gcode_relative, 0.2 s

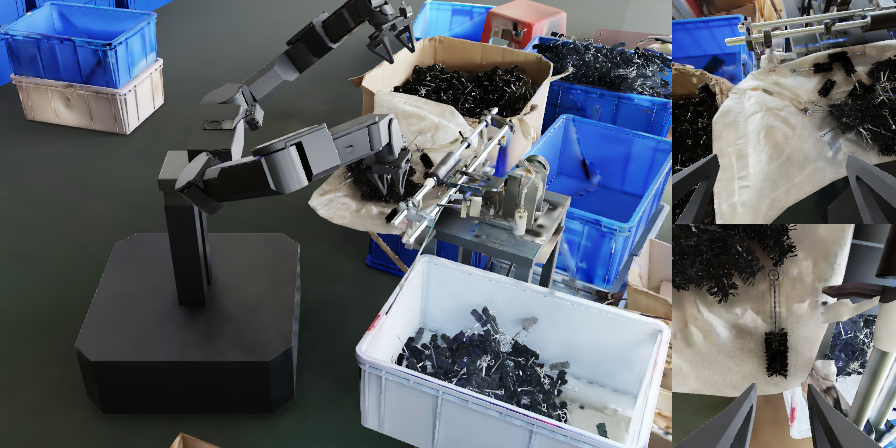R 561 -235 107, 20 -7 -98, 88 -42 21, 41. L 609 254 255, 52 -42 -74, -64 -77 -1, 99. Base. Camera 425 -1824 1095, 0 83 -56, 100 0 0

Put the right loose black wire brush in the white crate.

T1 G91 G1 X-1.7 Y0.7 Z-4.5 A-0.3 B0.5 C0.3 S39.6
